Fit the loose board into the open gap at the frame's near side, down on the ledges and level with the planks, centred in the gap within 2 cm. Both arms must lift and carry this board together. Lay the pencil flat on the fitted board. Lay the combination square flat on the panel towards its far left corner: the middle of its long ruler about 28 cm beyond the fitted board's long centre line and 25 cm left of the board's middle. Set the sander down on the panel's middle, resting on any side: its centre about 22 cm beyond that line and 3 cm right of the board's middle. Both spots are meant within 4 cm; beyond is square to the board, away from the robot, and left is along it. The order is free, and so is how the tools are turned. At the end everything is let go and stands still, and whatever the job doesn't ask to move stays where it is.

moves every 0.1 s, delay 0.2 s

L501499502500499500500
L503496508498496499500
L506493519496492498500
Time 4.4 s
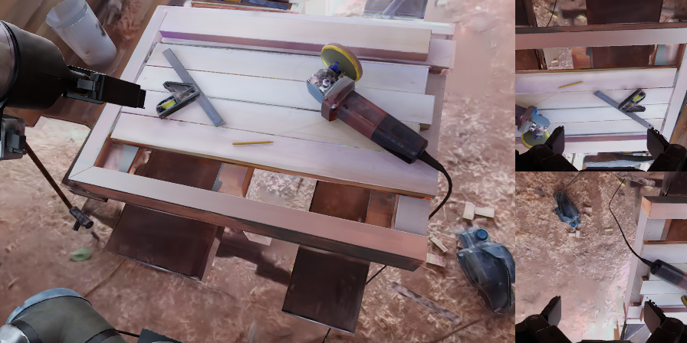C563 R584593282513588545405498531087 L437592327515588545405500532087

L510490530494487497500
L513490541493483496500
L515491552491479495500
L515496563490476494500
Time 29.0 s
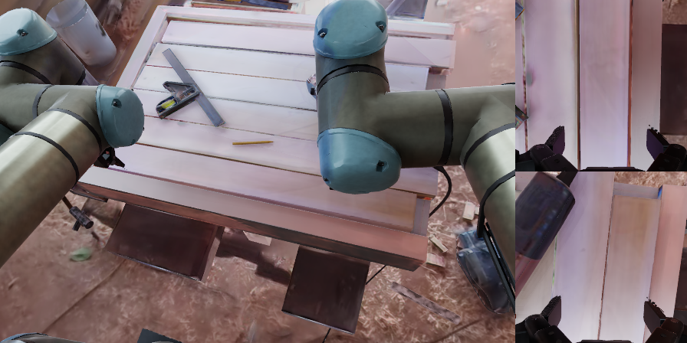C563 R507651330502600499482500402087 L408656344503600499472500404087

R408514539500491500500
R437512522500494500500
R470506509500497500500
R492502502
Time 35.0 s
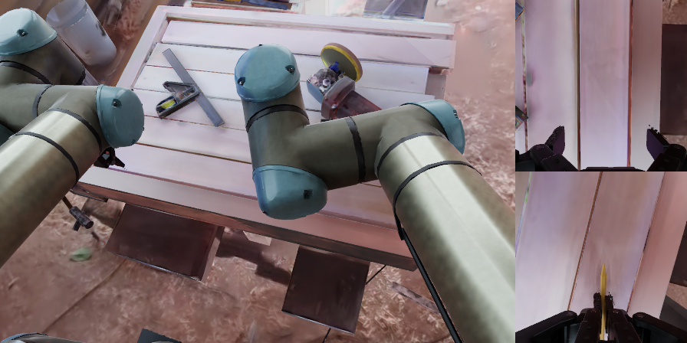C563 R491662320502600499493499400005 L408656344503600499472500404087

R500504501
R500502500500500500520
R500501500500500500520
R500501501501500500520
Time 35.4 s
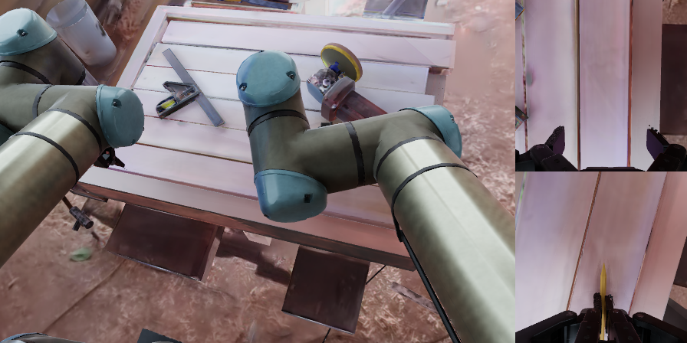C563 R491664319502600499493499400005 L408656344503600499472500404087

R500500501501500500510
hold
hold
hold
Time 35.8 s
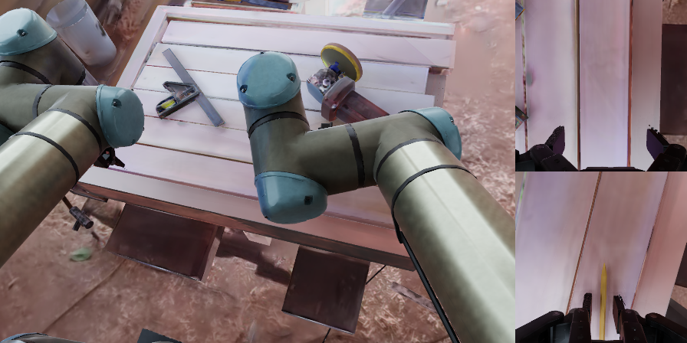C563 R491664320502600500493500400026 L408656344503600499472500404087

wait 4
R500494500500500500540
R500488500500500500540
R500483500500500500540
R500484500500500500540
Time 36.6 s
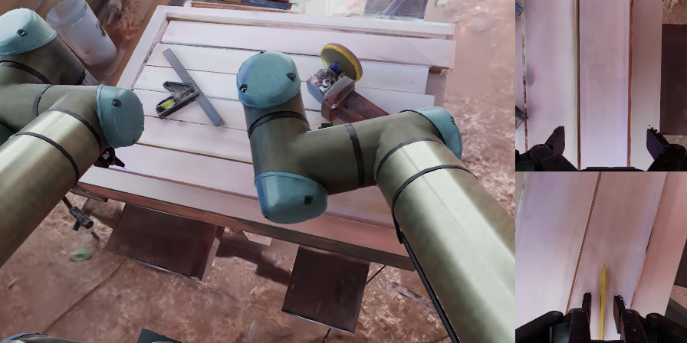C563 R491662319502600500493500400040 L408656344503600499472500404087

R500484501500500500534
R499483501500500500521
R499482501500500500508
R500483500
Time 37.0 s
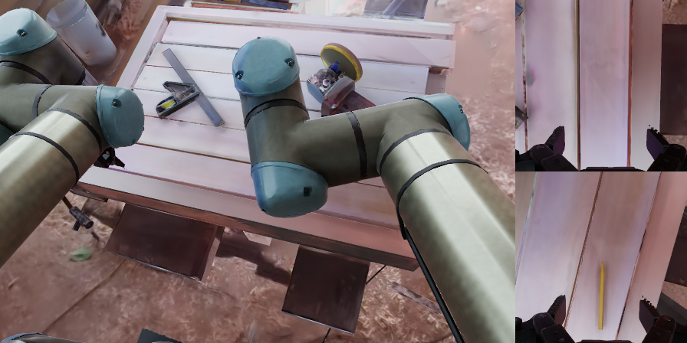C563 R491656320502600499493500400086 L408656344503600499472500404087

R500484500
R500484500
R500483501
R500483501
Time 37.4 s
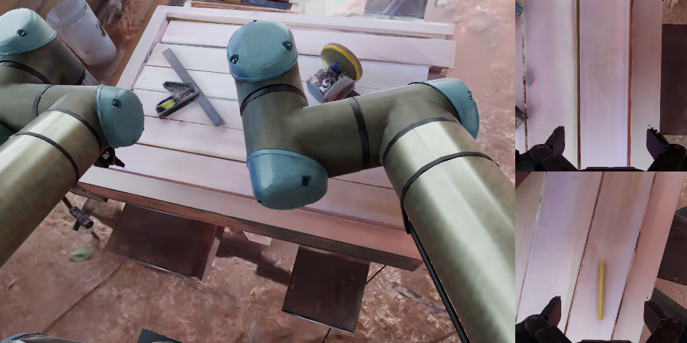C563 R491651319502600499493499400087 L408656344503600499472500404087

R500489501
R500495500
hold
hold
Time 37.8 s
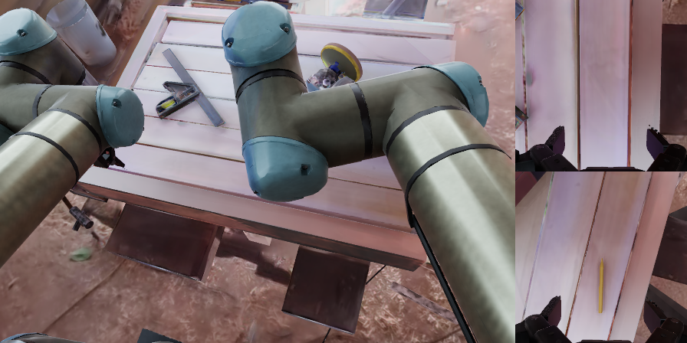C563 R491646319502600499493500400087 L408656344503600499472500404087

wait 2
L504499505500503500500
L515497518500511500500
L531494536501521500500
L547494550501530500500
L558495557501536500500
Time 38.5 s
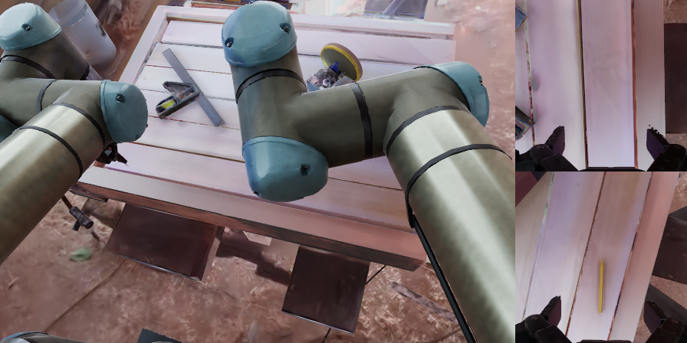C563 R491646319502600499493500400087 L412655349503600499461500408087

L564498556501538500500
L563500550501535500500
L555502539500529500500
L537502525500519500500
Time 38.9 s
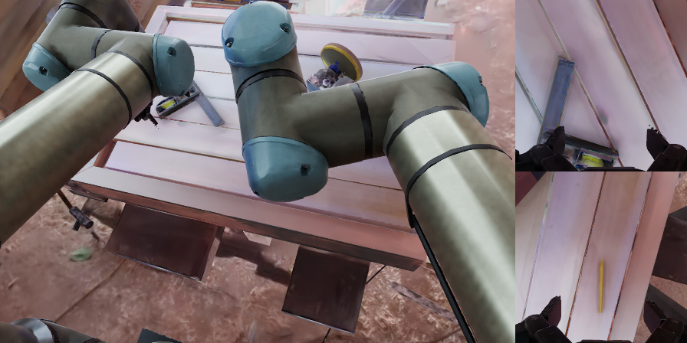C563 R491646319502600499493500400087 L434654369502600500425502434087

L518501511500509500500
L505501503
hold
hold
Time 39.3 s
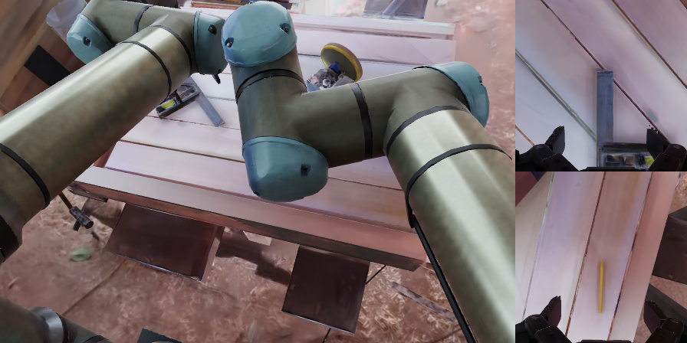C563 R491646319502600499493500400087 L444654374502600499415501448087

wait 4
R505499509501505499500
R521496532503516498500
R542492561505530497500
R562490581507541497500
R571491583508544497500
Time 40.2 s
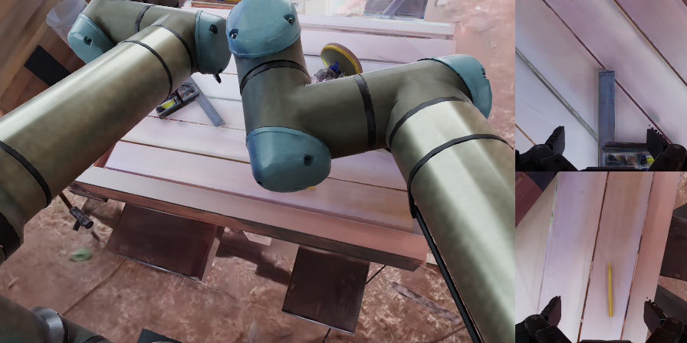C563 R498645329504600502476503403087 L444654375502600499415502448087

R569494571508540497500
R550497547505527498500
R524499522502513499500
R506500506500503500500
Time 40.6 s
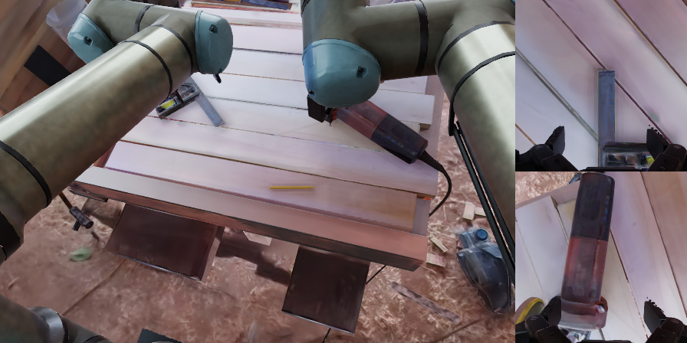C563 R522642355510599508432513427087 L444654375502600499415502448087

hold
hold
hold
R500506500 L499504500500500500465
R500512500 L499508500500500500465
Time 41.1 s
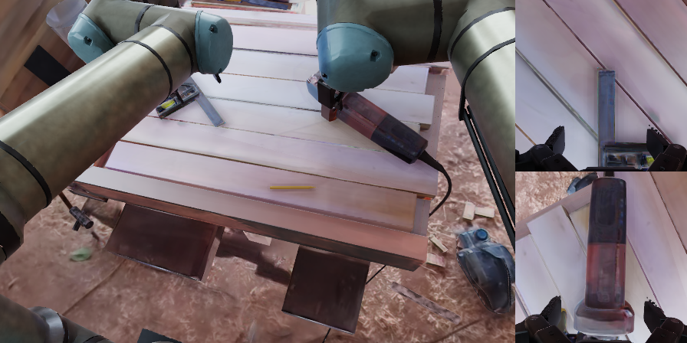C563 R523642356510599508431513428087 L444654375502600499415502448087

R501517500 L498511500500500500465
R501517500 L498511500500500500481
R501517500500499500500 L498512500
R501517500 L498512499
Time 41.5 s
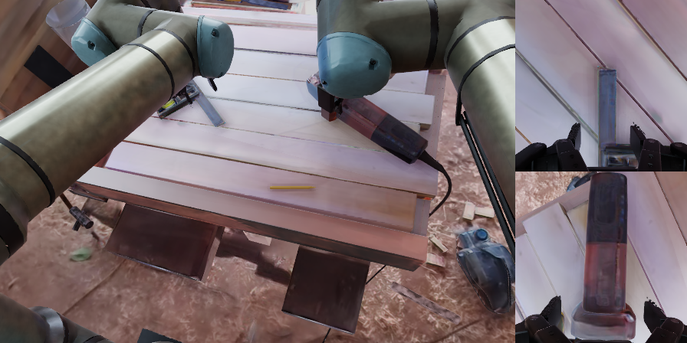C563 R523647356510599508432513428087 L443657375502600500415502447052

R501518500 L498513499
R501517500 L498511499
R501516500 L499509500
R501515500 L499507499
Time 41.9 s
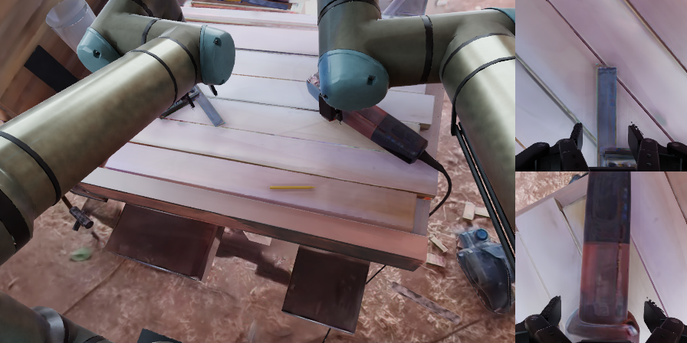C563 R523653356510599508432513428087 L443661375503600500415502447052

R501514500500499500500 L499505499
R501512500 L499505499
R501509500 L499504499
R500507500 L499505499
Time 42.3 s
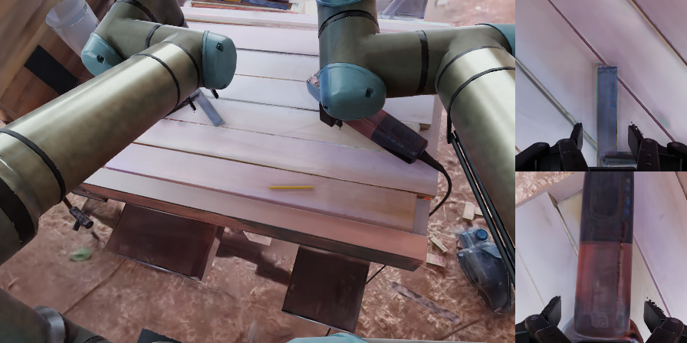C563 R524657356510599508433513427087 L443663375503600500415502447052

R500506500 L499505499
R500505499 L499505499
R500503499500500500460 L499504499499500501460
R500502499500500500460 L499502499499500501460
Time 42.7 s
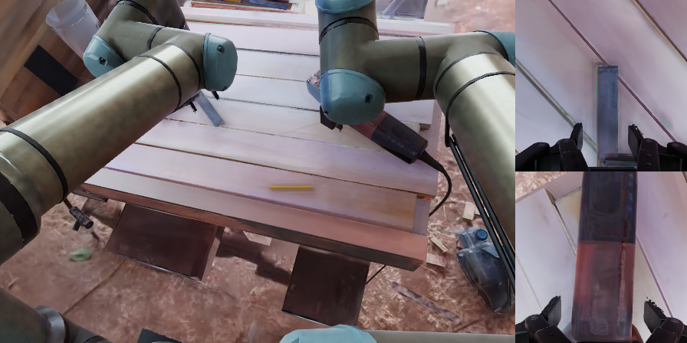C563 R524659356510599508433513427087 L443664376502600500415502447052

R500500500500500500460 L499501499499500500460
R500500500500500500460 L500500499500500500463
R500500500500500500460 L500500499500500500476
R500501500500500500460 L500500499500500500476
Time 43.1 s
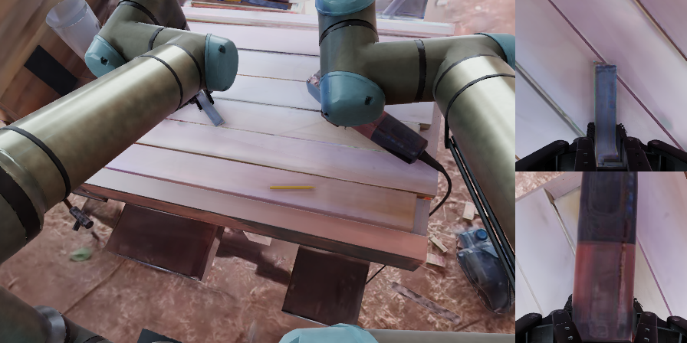C563 R524660356510599508433513427056 L443664375502600499415501447024

R500500500500500500460 L500500499500501500476
hold
hold
hold
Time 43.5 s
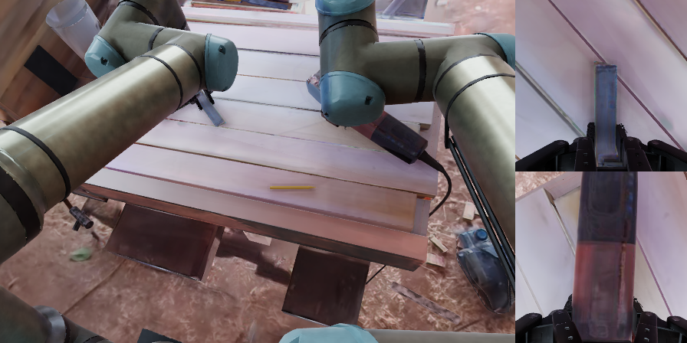C563 R524660356510599508433513427056 L443665375502600499415501448024

hold
R500494500 L499494499
R500488500 L499488499
R500483500 L500483500
R500479502 L500482501
R500484502 L500488501
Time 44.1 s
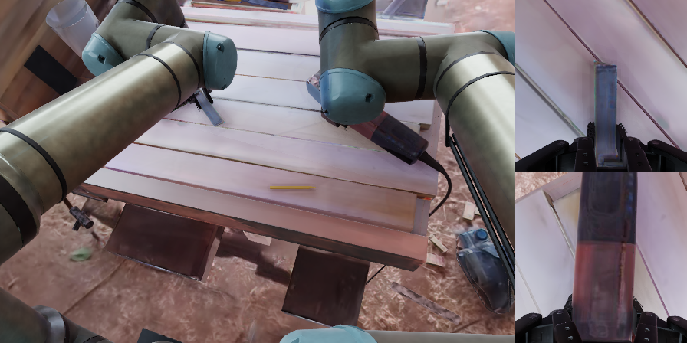C563 R524658356510599507433512427056 L443662375502600499415501448024

R500489502 L500494501
R500493502 L500498501
R500492502 L500498501
R500492502
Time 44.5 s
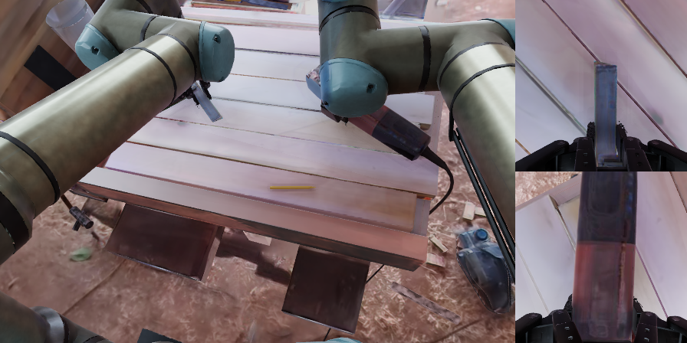C563 R524655356510599507433512427056 L443659375502600499415501448024

R500493502
R500494502
R500494502
R500496502
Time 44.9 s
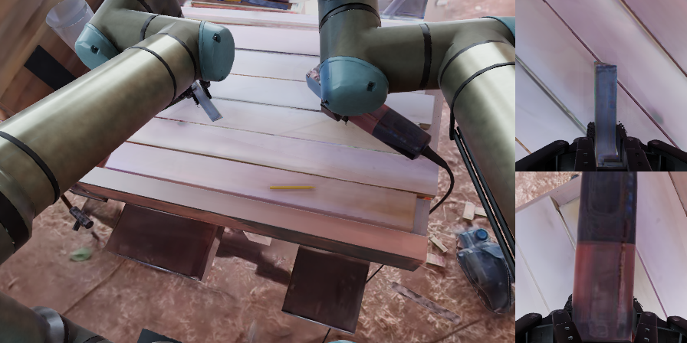C563 R524654356510599507433512427056 L443659375502600499415501448024

R500498501
hold
hold
hold
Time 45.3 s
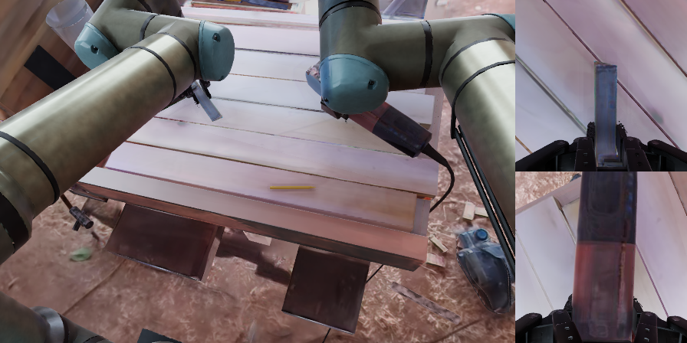C563 R524653356510599508433513427056 L443659375502600499415501448024

R495500503500497500490 L497500503500502500490
R489500505500494500490 L495500506500504500490
R485500508500492500490 L493501509500506500490
R485502507500492500490 L494503508500506500490
R485502507499492500490 L493503508500507500490
R484502507499492500490 L493503508500507500490
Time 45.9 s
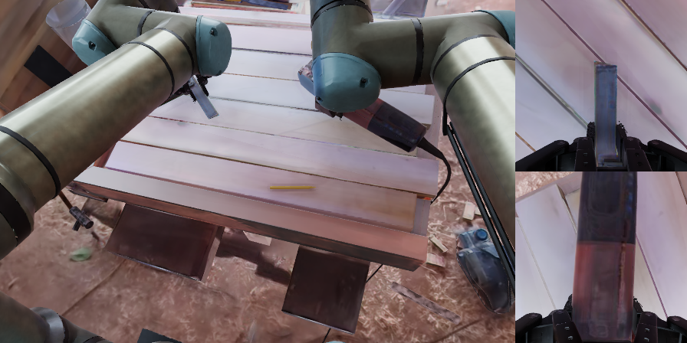C563 R520652358510599509439513422056 L441658378502600499412501453024

R484501507499492500490 L493502509500507500490
R485502507500492500490 L494502507500506500490
R485502506500492500490 L494502507500506500490
R485502507500492500490 L493503508500506500490
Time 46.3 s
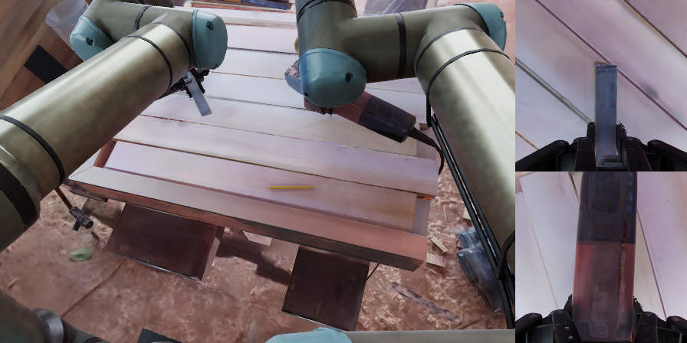C563 R513653361509599510448513416056 L438659381502600500408502462024

R485501507500492500490 L493503509500507500490
R485502508499492500490 L493503508499506500490
R485502507499492500490 L494502507499506500490
R485502507499492500490 L494502508500506500490
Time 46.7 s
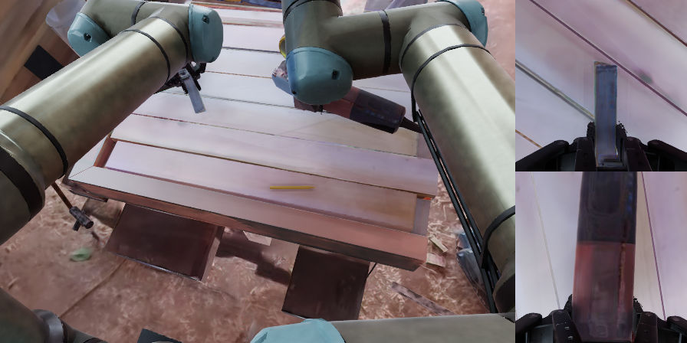C563 R509653363508599511456513411056 L436659384502600500405502469024

R485502506500492501490 L494503508500507500490
R485502507500492501490 L493503508500507500490
R484502507500492500490 L493503508500507500490
R484501508500492500490 L493502508500506500490
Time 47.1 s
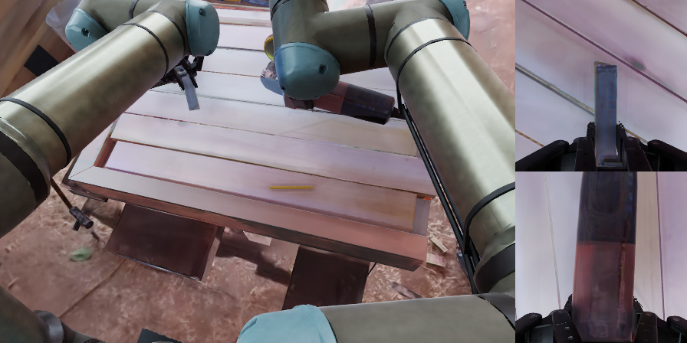C563 R503653366506599511466512407056 L433659387502600499403502477024

R484501507499492500490 L494502509500506500490
R485501507499492500490 L494502509500506500490
R485502507499492500490 L494503507500507500490
R485502507500491500490 L493503507500507500490
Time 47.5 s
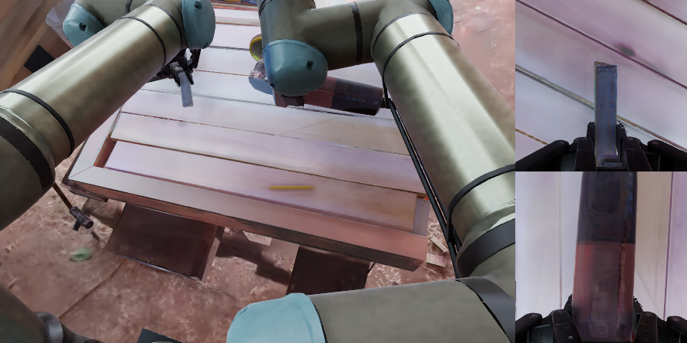C563 R498653368505599511474512404056 L431659390502600500401502484024

R485502507500491500490 L493503508499507500490
R484502506500492500490 L493503508499506500490
R485504507500493500490 L495506507499505500490
R485506506499493500490 L496509504500504500490
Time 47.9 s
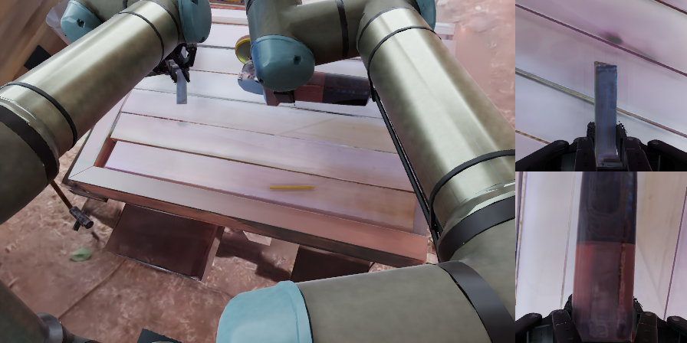C563 R493653371504599512484512402056 L429660392502600499400502492024

R485508507499492500490 L497511504500503500490
R488507505499494501490 L497509503
R494511503500496501490 L498509501
R498514501 L500507501
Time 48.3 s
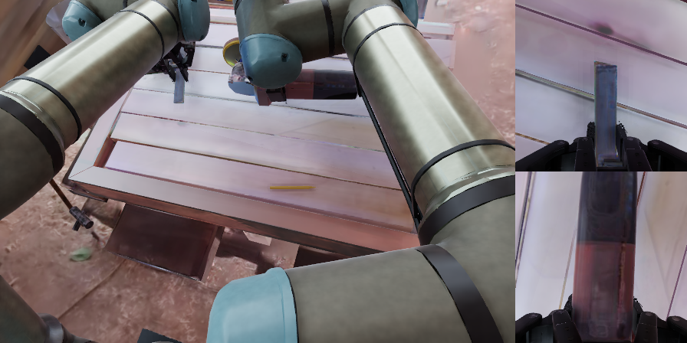C563 R488655373503599511493511401056 L428662394502600499400502496024

R500513500 L500506500
R500510500 L500506500
R500507500 L500506499
R500507500 L500506499
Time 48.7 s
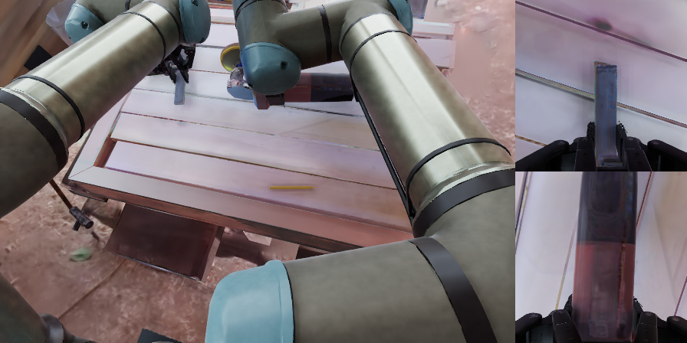C563 R488658373503599512494512401056 L427663394502600499400502496024

R500506499 L500506499
R500503500500500500531 L500505500500501500519
R500503500500500500531 L500504499500501500519
R500502500500500500531 L500503499500501500519
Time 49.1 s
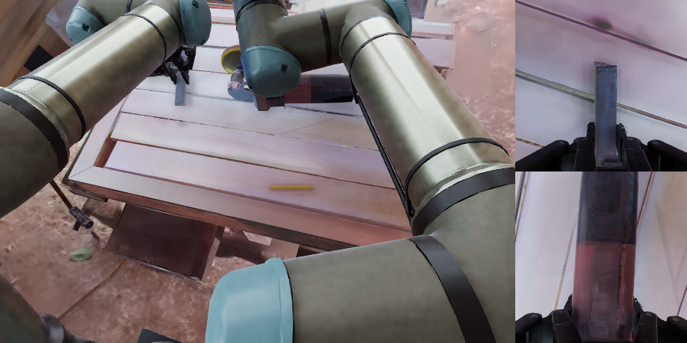C563 R488659373503599512494512401059 L427664394502600500400502497027

R500503499499500500524 L500503499499500500514
R500504498499500500511 L500502500
R500504498 L500502499
R500505498 L501503499
